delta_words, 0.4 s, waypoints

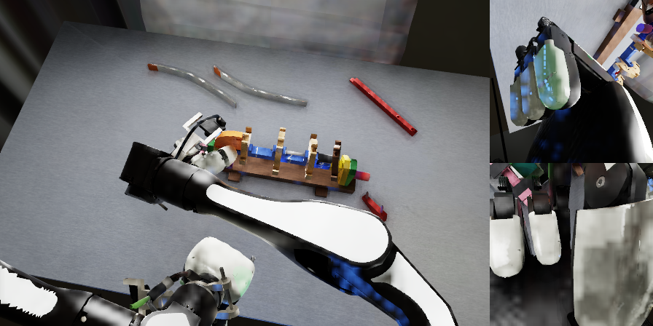R -34 674 312, 88 44 17, 46 -87 -19, 20, tips 39 97 68, 42 54 75, 24 77 -1, 40 74 -13, 55 71 -26. L -43 655 28, 15 88 -44, 32 38 87, 89, tips 14 -131 84, 17 -18 93, 15 -74 14, 32 -73 3, 49 -72 -7. Camera 750, 0 92 40, 100 0 0

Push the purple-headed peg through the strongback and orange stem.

R left 8 up 4 near 16 tipaway 0 open 6t500500500i500501500r500500500l500500500 L right 0 tipaway 0 open 5t500501500i500499500r500500500
